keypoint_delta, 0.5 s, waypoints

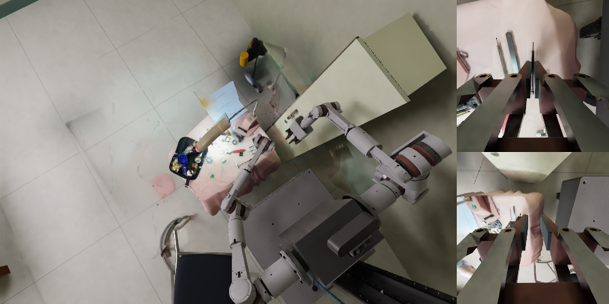R 311 1153 344, -8 100 -5, 58 1 -82, 19. L 190 1405 348, 14 99 5, 41 -1 -91, 4. Camera 1436, 0 97 24, 100 0 0

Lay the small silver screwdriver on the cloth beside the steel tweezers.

R500500500497500504502500497 L516500510497501508499501499
